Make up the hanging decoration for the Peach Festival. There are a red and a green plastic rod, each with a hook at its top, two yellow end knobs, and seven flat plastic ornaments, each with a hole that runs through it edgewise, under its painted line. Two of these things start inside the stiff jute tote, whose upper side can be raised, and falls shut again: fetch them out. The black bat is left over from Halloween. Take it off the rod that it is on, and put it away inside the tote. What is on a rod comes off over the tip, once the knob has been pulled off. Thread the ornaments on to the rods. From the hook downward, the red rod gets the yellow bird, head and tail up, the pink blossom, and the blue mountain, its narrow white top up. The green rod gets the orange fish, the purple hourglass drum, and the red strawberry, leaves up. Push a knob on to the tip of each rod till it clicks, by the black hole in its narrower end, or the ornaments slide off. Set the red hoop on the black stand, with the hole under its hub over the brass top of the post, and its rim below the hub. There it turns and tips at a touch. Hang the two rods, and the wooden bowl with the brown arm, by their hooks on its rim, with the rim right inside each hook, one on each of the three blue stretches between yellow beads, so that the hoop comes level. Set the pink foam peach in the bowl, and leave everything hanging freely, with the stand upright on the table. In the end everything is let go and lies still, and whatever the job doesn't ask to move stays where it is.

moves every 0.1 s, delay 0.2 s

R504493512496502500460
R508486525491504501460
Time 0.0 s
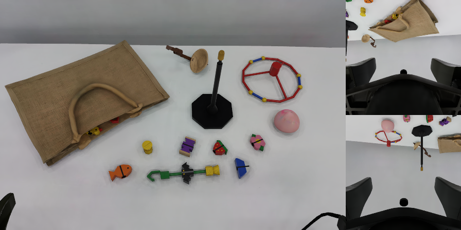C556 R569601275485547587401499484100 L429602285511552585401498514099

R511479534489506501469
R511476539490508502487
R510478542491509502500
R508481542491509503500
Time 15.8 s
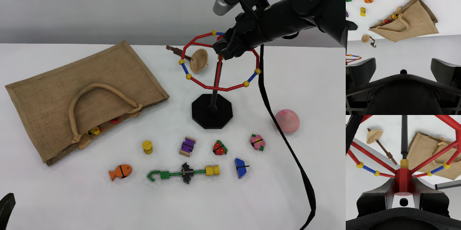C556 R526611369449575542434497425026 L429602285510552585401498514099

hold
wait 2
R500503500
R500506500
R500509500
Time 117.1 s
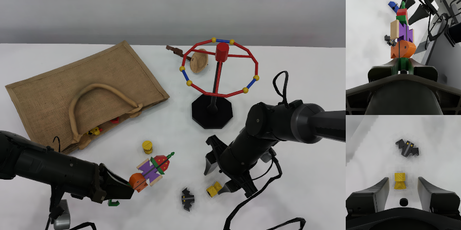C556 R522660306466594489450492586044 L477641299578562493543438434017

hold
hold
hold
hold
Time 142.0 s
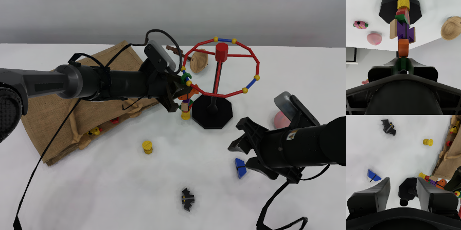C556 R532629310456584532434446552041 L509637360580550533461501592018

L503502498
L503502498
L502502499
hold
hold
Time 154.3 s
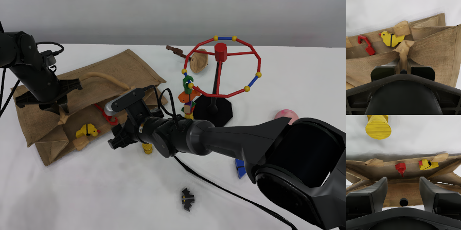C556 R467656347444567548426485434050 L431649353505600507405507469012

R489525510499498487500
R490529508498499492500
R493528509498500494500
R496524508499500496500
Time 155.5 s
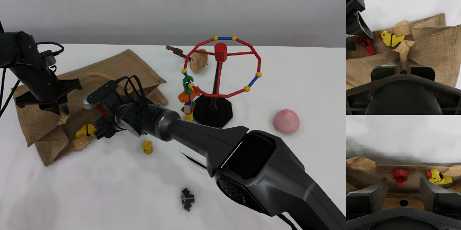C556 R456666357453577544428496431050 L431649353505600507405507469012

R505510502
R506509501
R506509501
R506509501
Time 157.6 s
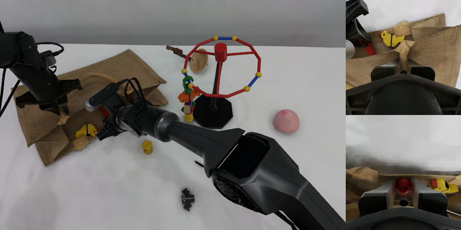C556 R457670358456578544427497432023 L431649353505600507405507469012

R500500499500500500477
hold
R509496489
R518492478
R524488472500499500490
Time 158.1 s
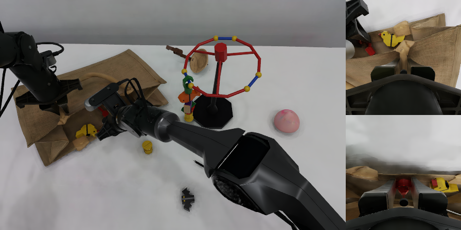C556 R457670358456578544427497432023 L431649353505600507405507469012

R524487470
R524487470
R524487469
R523490469
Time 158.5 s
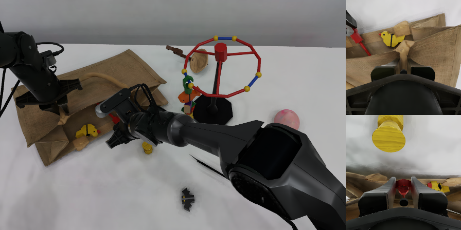C556 R467666349457579543426497432023 L431649353505600507405507469012

R523491469500498500490
R520494472
R518495475
R516496478
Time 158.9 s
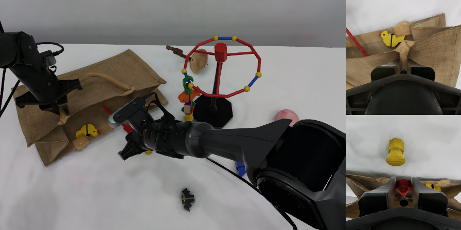C556 R476662340456579544427497432023 L431649353505600507405507469012

R515496479500498500490
R518488478502493499490
R521480476504487498490
R524477472504483497490
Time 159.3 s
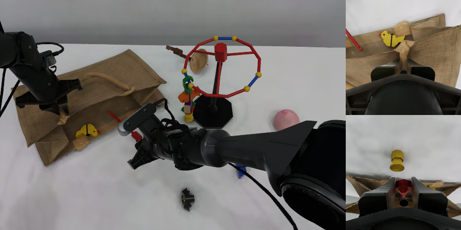C556 R481660334456579543427496432023 L431649353505600507405507469012

R526478472503483498490
R524485477503485497490
R526492475498489499490
R528497472494493500490
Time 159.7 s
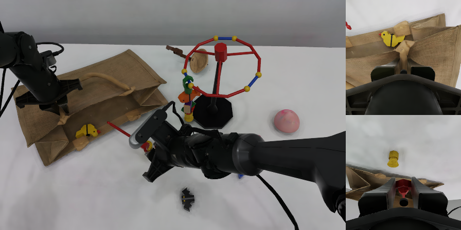C556 R488651324449578537441500419023 L431649353505600507405507469012

R531500470491495501490
R531504470491494502490
R531507469492493504490
R524507476495493503490
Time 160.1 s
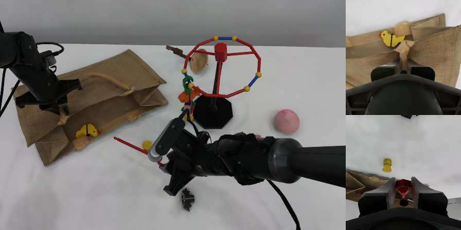C556 R495648316445579529448495415023 L431649353505600507405507469012

R515506487500495505490
R509504497505496508490
R511510508508501508490
R513516515510507507490
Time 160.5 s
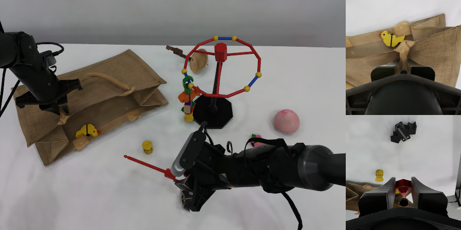C556 R504650307439577519456487411023 L431649353505600507405507469012

R519527517507513502490
R525535516504517498490
R522531512501515497490
R522529508499513496490
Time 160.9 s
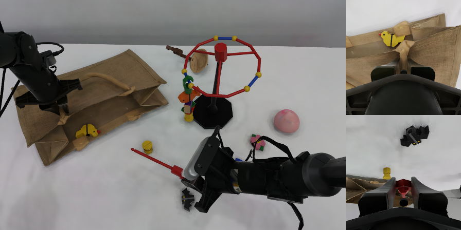C556 R508655310436570530450491414023 L431649353505600507405507469012

R520527504499511496490
R519526501498510496490
R517524500498509496490
R511521499498506497490
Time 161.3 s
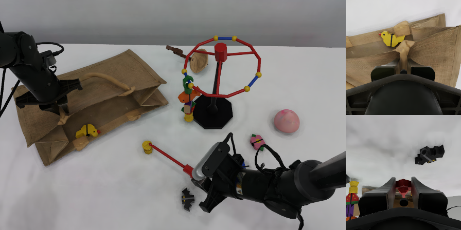C556 R513662313442572538439492421023 L431649353505600507405507469012

R506519498499503498490
R504517497
R503516496
R503515496
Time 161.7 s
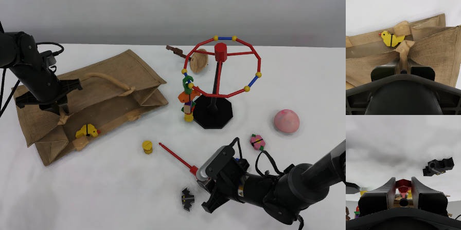C556 R517668314447573542432493427023 L431649353505600507405507469012

R503515496
R503515496
R503512496
R503509497
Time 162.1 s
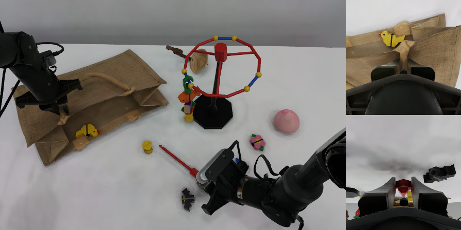C556 R517671313447573542432493427023 L431649353505600507405507469012

R503507497
R503506497
R503506497
R503506497
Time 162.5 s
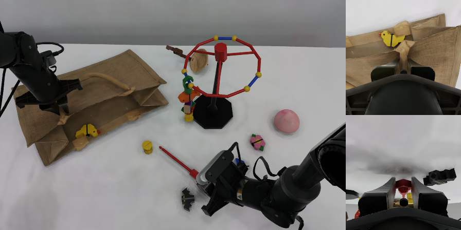C556 R517672313446573542433493426023 L431649353505600507405507469012

R503505497
R502504498
R501502499
hold
hold
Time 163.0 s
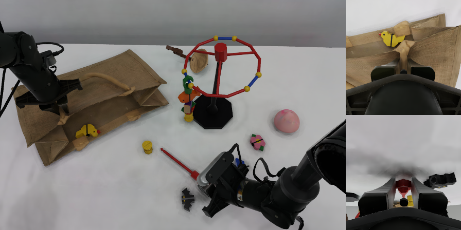C556 R518673313447574541433493427023 L431649353505600507405507469012

R500500500500500499516
R500500500500500499516
R500500500500500499513
hold
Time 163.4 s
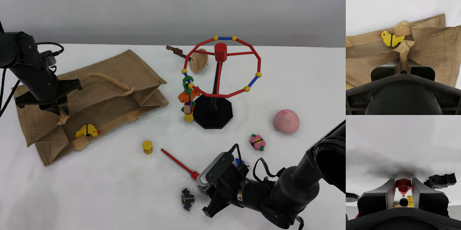C556 R518673313448574542432493427030 L431649353505600507405507469012

hold
hold
hold
hold
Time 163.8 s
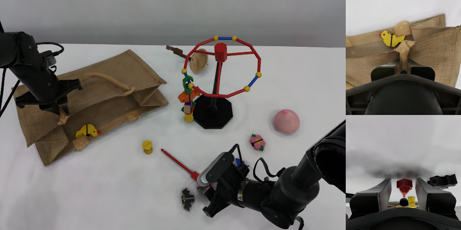C556 R519674313448575541432493427037 L431649353505600507405507469012

hold
R499499501
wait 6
R497482500501500502538
R494465499502500503539
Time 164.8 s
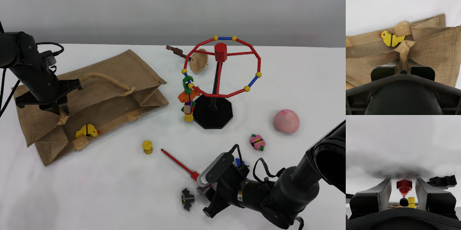C556 R519674312449575541432494427037 L431649353505600507405507469012

R482467503503499504525
R474479505502499504506
R467488509503499505500
R463489515504500506500
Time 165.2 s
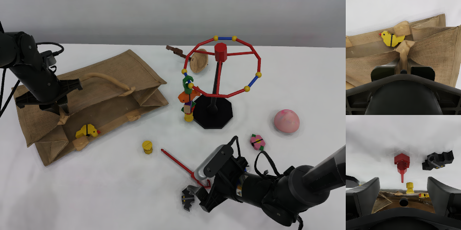C556 R515664314445571544433495426075 L431649353505600507405507469012

R461490517504500506500
R461494516503499505500
R475499510501500503500
R475501510501500503500
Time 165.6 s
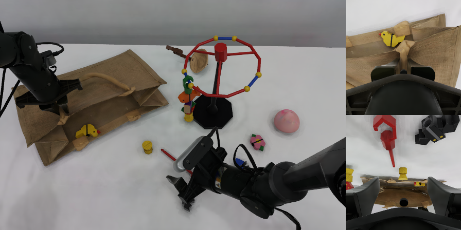C556 R502659319440564548435496424075 L431649353505600507405507469012

R471502512502500503500
R464500515503499504500
R474501510502499502500
R474502511502499502500
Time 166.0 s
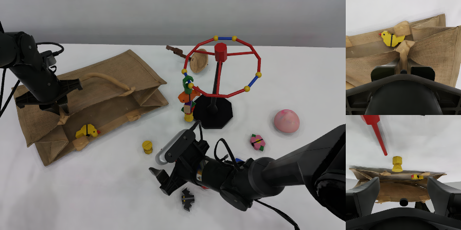C556 R491657324436559549436495423075 L431649353505600507405507469012

R470503512502499502500
R463503515503498503500
R474503510502499502500
R474504511502499502500
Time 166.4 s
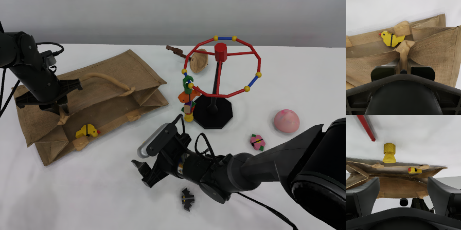C556 R481656329433554551438496422075 L431649353505600507405507469012

R470505513503499502500
R463505516503499503500
R474505510
R474506510502499501500
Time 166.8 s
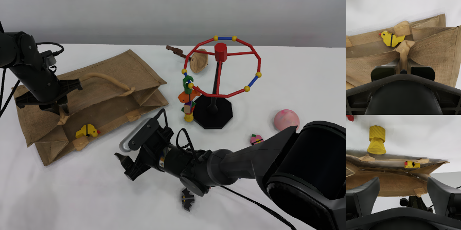C556 R472656333431550552439497421075 L431649353505600507405507469012

R470508512502499501500
R463508516503499502500
R475508510
R475510511501500502500
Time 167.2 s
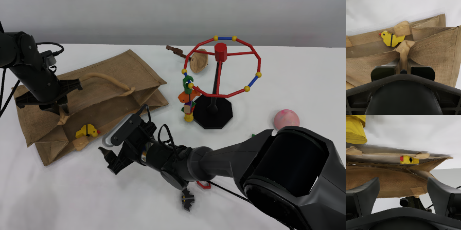C556 R460656338428545553440498420075 L431649353505600507405507469012

R471512513
R466512516500500502500
R469515515
R472518514
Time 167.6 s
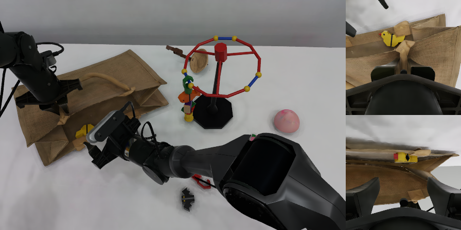C556 R450658343426542553441498420075 L431649353505600507405507469012

R483516510
R488517509498500499500
R489517509
R489516509
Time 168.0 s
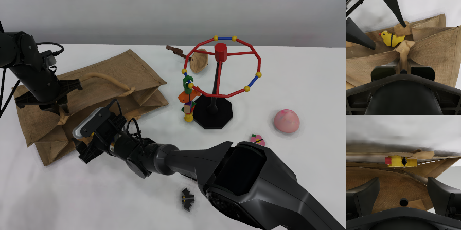C556 R442662347426541553441497419075 L431649353505600507405507469012

R490515507
R492514505
R494512505
R495511505
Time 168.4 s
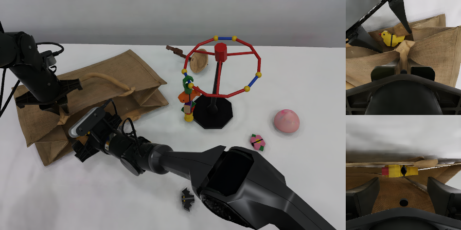C556 R438666350426541553441497419075 L431649353505600507405507469012

R495511504
R495511504
R496511504
R497508503
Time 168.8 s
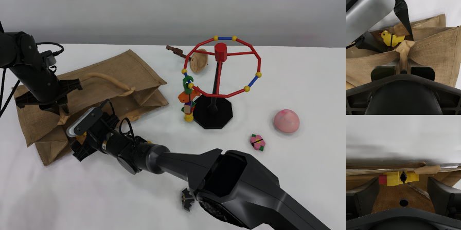C556 R436668351426541553441497419075 L431649353505600507405507469012

R499506502
R500505501
R500504500
R500504500
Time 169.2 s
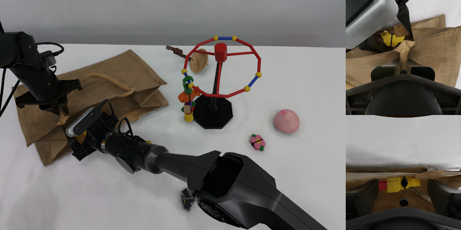C556 R435670352426542553441497419075 L431649353505600507405507469011

R500504500
R501503500
R501503500
hold
hold
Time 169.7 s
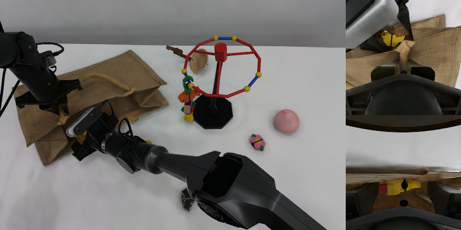C556 R435670352426542553441497419075 L431649353505600507405507469011

hold
hold
R500500500501500501460
R500500500501500501460
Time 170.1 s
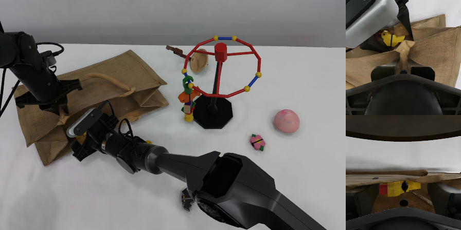C556 R435671352426542553441497419075 L431649353505600507405507469011

R500500500501500501460
R500499500501500500460
R500499500500500500460
R500500500500500500460
